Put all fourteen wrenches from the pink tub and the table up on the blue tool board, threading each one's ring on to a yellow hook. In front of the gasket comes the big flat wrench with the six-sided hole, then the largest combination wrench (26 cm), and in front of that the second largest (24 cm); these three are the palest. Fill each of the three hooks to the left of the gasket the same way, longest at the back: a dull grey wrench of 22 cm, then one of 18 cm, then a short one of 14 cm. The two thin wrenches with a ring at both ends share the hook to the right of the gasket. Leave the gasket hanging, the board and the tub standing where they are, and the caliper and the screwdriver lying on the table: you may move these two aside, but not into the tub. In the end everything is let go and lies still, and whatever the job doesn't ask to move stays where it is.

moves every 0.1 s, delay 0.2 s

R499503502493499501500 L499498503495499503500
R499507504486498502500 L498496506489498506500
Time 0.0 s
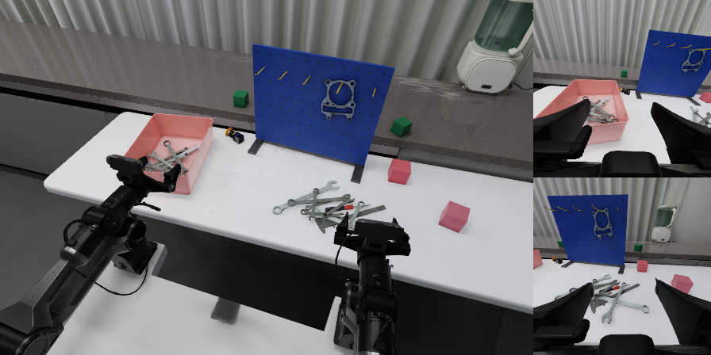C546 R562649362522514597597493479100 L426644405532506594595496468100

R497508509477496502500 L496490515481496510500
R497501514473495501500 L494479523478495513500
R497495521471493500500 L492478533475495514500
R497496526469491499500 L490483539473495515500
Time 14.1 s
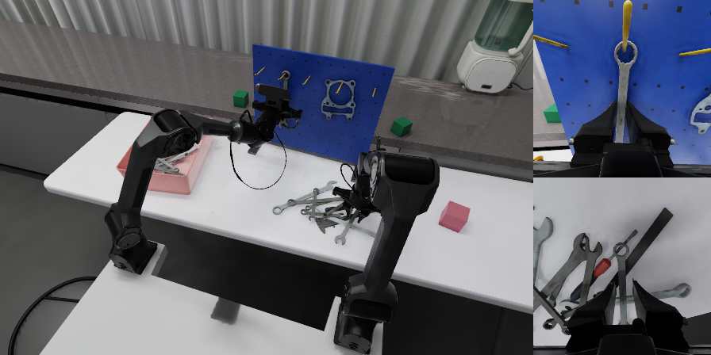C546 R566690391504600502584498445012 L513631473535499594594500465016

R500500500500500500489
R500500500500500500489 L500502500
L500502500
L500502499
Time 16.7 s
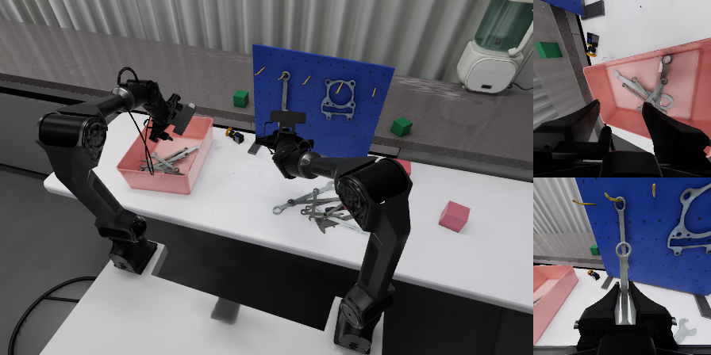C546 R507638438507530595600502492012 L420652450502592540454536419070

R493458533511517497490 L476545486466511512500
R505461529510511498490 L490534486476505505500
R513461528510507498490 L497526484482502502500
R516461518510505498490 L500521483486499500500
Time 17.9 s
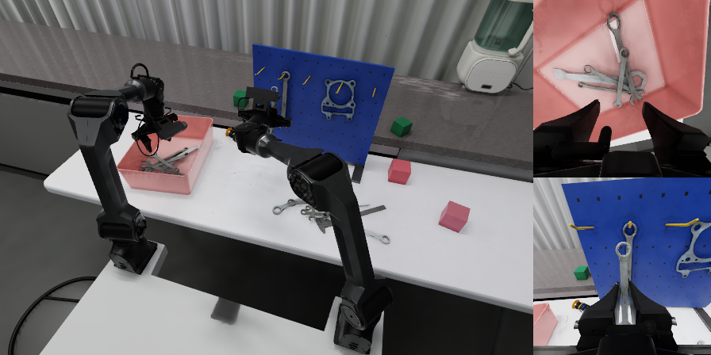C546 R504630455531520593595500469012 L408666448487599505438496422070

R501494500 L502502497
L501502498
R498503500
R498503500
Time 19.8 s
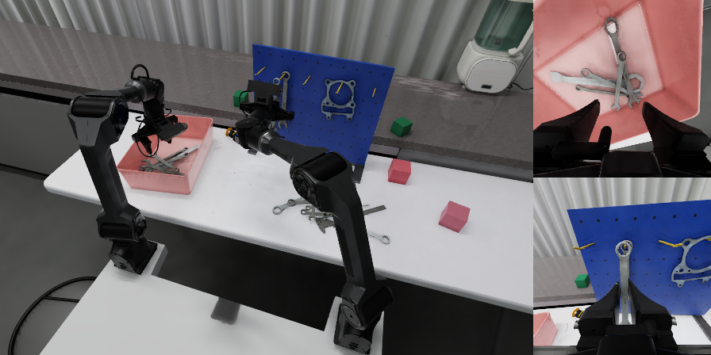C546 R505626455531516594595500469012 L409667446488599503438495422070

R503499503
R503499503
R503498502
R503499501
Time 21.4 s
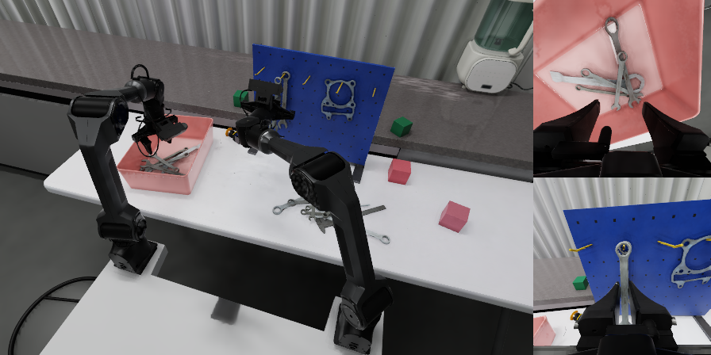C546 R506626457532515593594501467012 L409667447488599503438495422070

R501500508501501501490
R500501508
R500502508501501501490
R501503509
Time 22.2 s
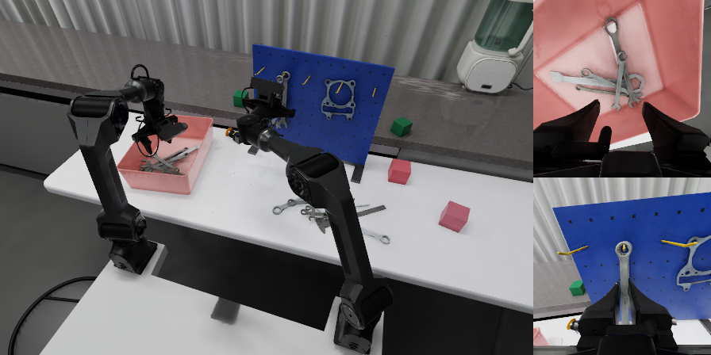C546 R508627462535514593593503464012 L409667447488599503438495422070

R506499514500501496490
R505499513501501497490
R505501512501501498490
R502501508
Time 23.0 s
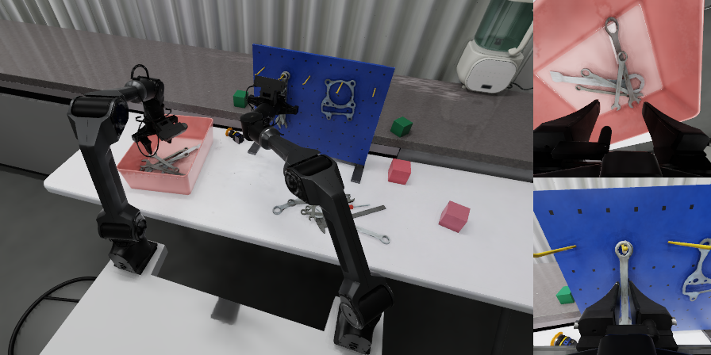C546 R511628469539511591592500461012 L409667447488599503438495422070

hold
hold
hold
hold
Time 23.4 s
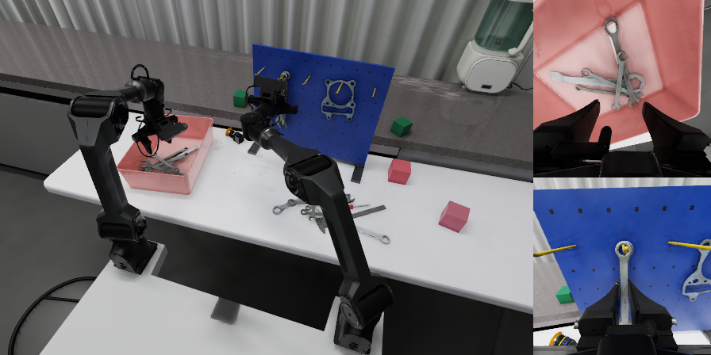C546 R511628469539511591592499461012 L409667447488599503438495422070

hold
R499499500500499501516
R499499500500500501516
R499500500500500501512
hold
R500502499
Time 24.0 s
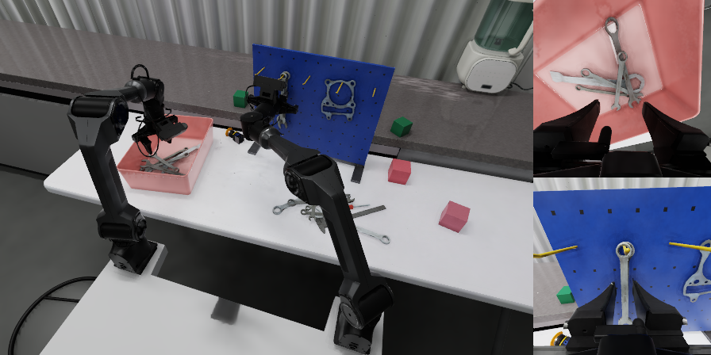C546 R511628469538510592592499461026 L409667447488599503438495422070

R500502499
R492502487500498500500
R484501475500497499500
R482501466500492499500
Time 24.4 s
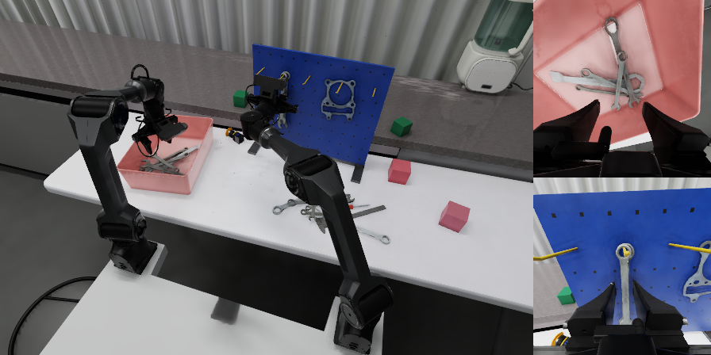C546 R511628468539511592592499461026 L409667447488599503438495422070

R480499462499487499500
R489506459496480501509
R495514457492474503509
R508526448485470510515
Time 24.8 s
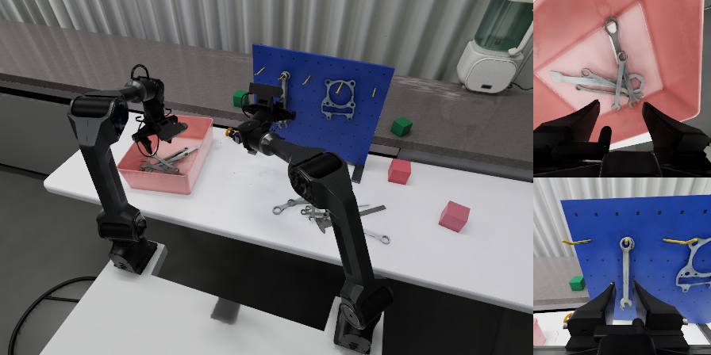C546 R506628456526514596597497474030 L409667447488599503438495422070

R518535441479468515511
R531543436470473520517
R537549434463479521512
R529544448464486517517
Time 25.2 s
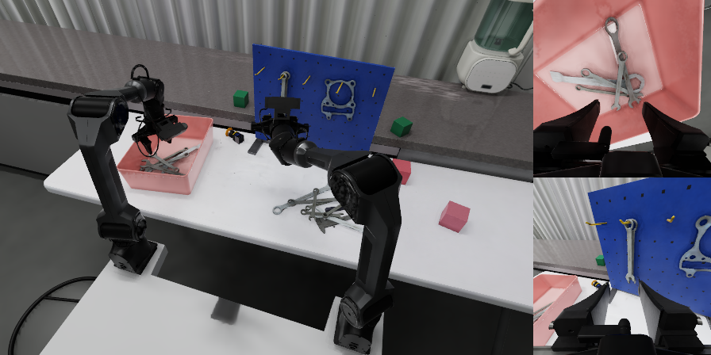C546 R509635437486534593599510511051 L409667447488599503438495422070

R529543460466497511511
R534549459458503508506
R542558455449510501500
R543560453443513497500
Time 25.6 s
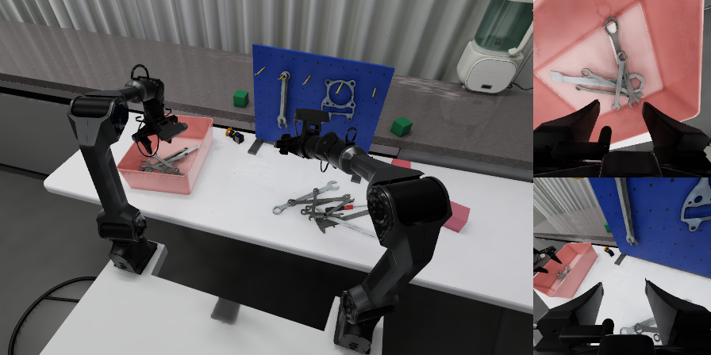C546 R520646419469564571595525518067 L409667447488599503438495422070

R535556460445516490500
R528557465447516485500
R513550476458513486500
R500543483468510489500
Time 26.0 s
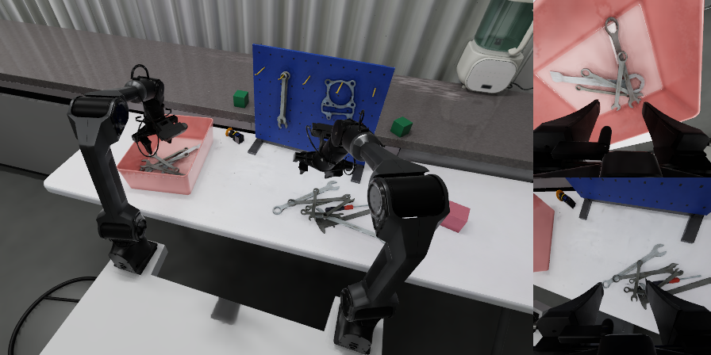C546 R536660404489596527599514492067 L409667447488599503438495422070

R490531489480506496500
R488523492488504501500
R488518493492503504500
R488517494493502504500
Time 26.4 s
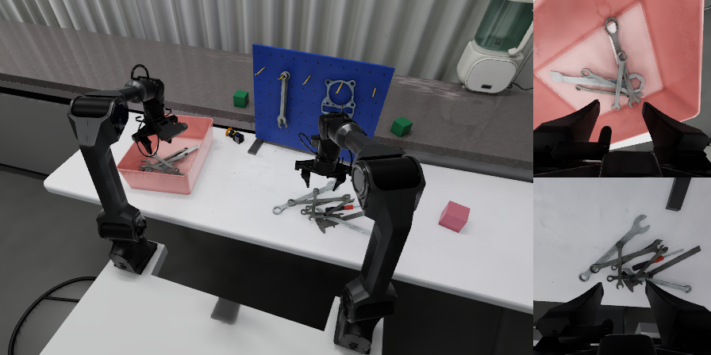C546 R538666401502600506599499484067 L409667447488599503438495422070

R488517494493502504500
R488517494493502504500
R490514494494502504500
R492509496496501503500
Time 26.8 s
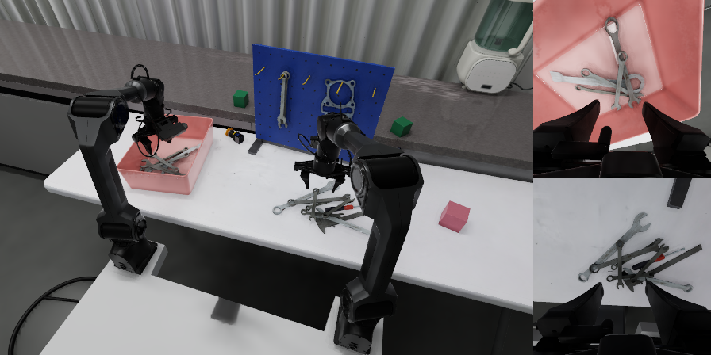C546 R538668401502600504599499483067 L409667447488599503438495422070

R495504497498501502500
R498502498
hold
hold
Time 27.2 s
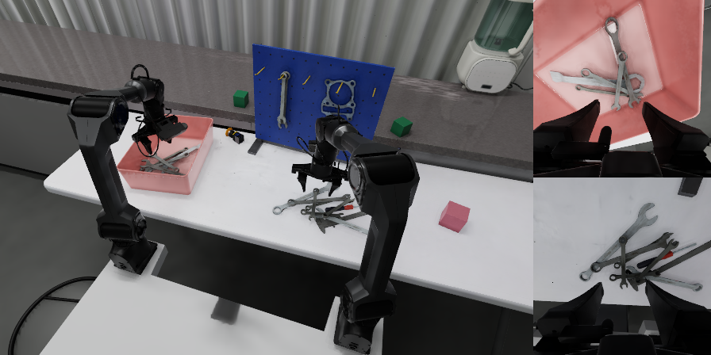C546 R536670400499600501598501482067 L409667447488599503438495422070

hold
R500513501499500500473
R501525504498500500473
R501536504497500500469
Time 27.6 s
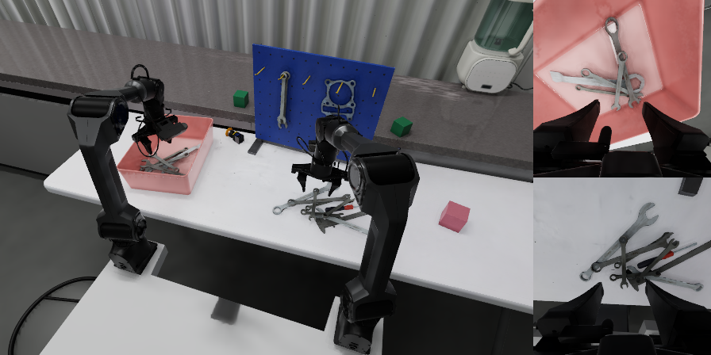C546 R536671400499600501598501482055 L409667447488599503438495422070

R501540504497500500483
R501535503499500500492
R501529502
R502522500500500500500
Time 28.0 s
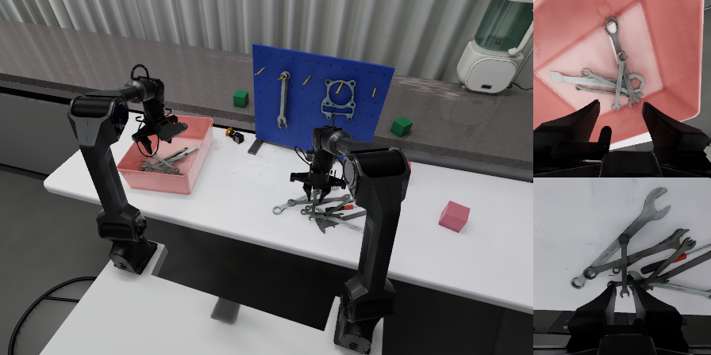C546 R536683400500600496598500482025 L409667447488599503438495422070

R502518497498500500500
R502511497
R502505499
R502501500
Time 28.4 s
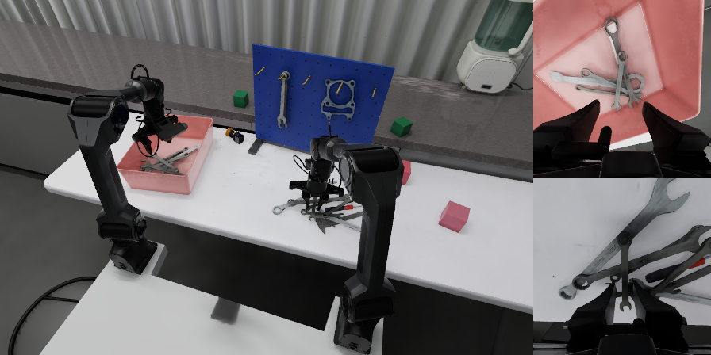C546 R536689399500600494598499482025 L409667447488599503438495422070

R502500500
R502500500
R502500500
R502500500
R502500500
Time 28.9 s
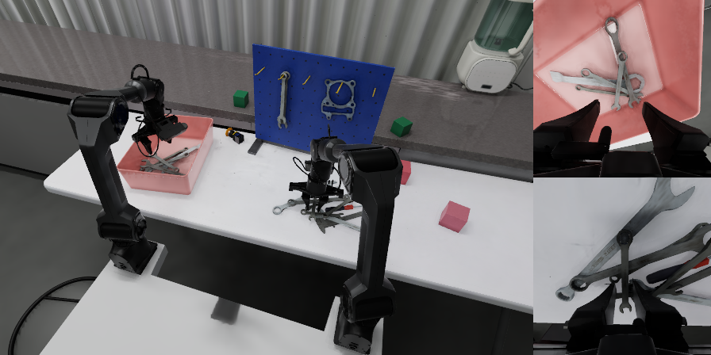C546 R536689399500600494598499482025 L409667447488599503438495422070

R502499500
hold
hold
hold
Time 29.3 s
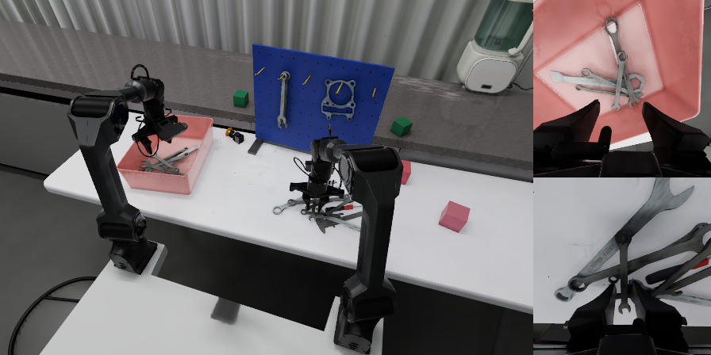C546 R536690399500600494598499482025 L409667447488599503438495422070

hold
R500499501501500500475
R500499500501500500475
R500499501501500500489
R500499501500500500490
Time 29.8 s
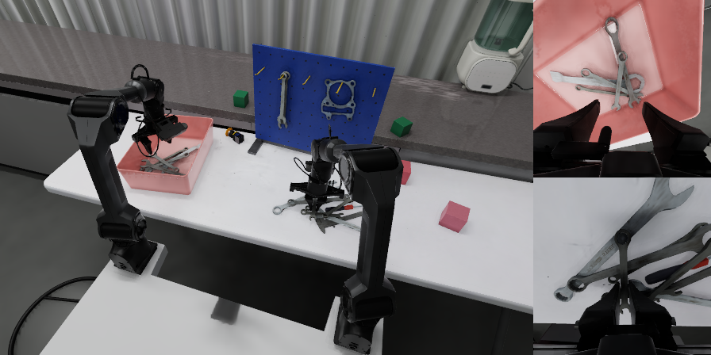C546 R536690399500600494598499482011 L409667447488599503438495422070

R500499501500500500490
R499494501
R498489502501500501490
R494477506507500505490
R490468509512499509490
R487459515523497514490
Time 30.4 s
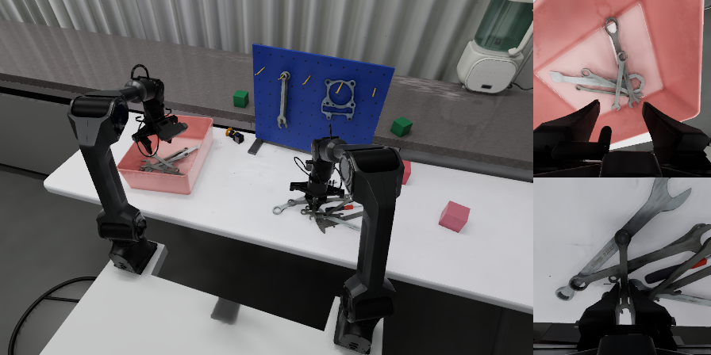C546 R536687400498600496598501482011 L409667447488599503438495422070

R485456519532496517490
R478450528543495516490
R473444535551495514490
R466438545556496508490
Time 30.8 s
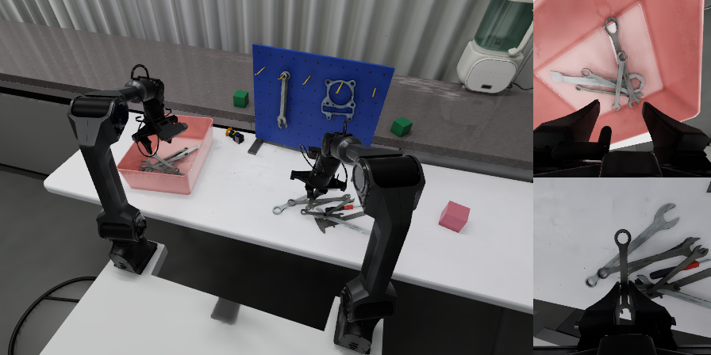C546 R531674403481595524597522489011 L409667447488599503438495422070

R462433552558498502490
R461434554553502496490
R474448544539506494490
R476446546538511490490
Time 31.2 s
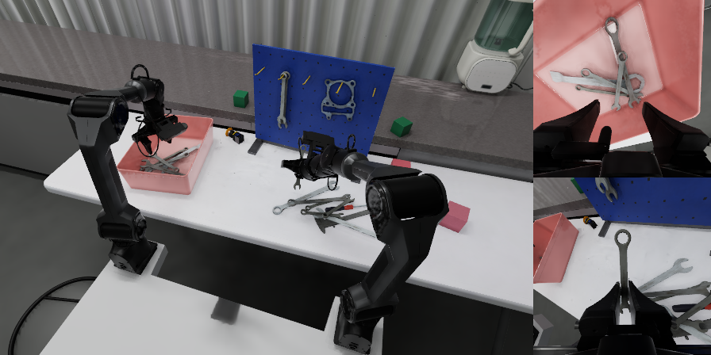C546 R518657416472567569595528511011 L409667447488599503438495422070

R477446553536520483490
R474439562537528479490
R481443558530534480490
R489449550523538484490
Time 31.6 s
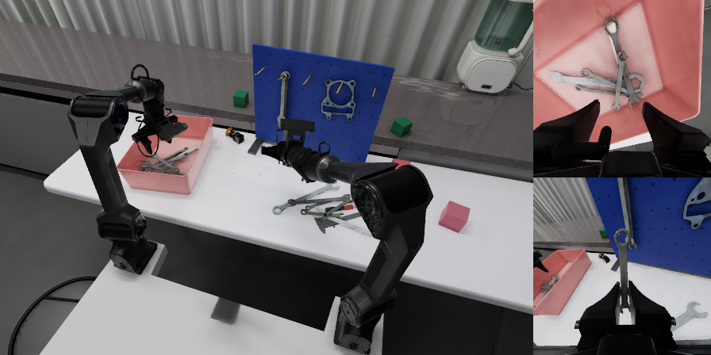C546 R508644431489540591599512506011 L409667447488599503438495422070

R495460540516531490490
R497466534512523494490
R504470530510513496490
R510470528510508496490
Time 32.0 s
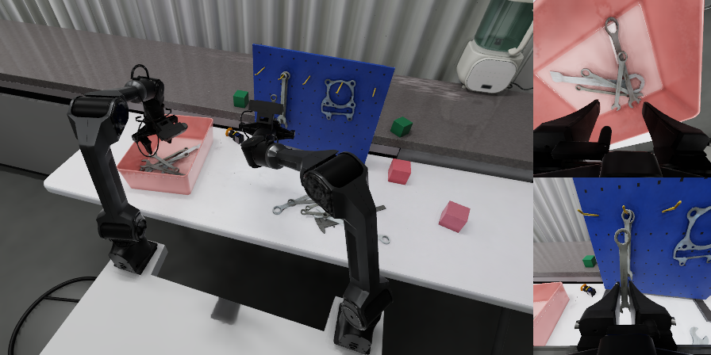C546 R503637447525525593597501474011 L409667447488599503438495422070

R510470519509504496490
R509470511509503496490
R505471504508501496490
R502470502509500497490
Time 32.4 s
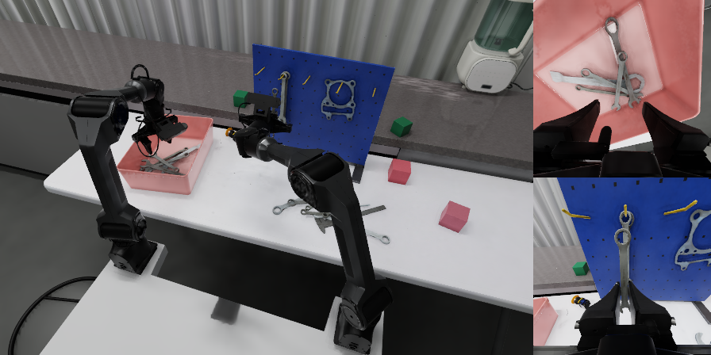C546 R505637453531524592595500468011 L409667447488599503438495422070

R502471502509500497490
R502471502508500497490
R502473502508500497490
R501478501506500498490
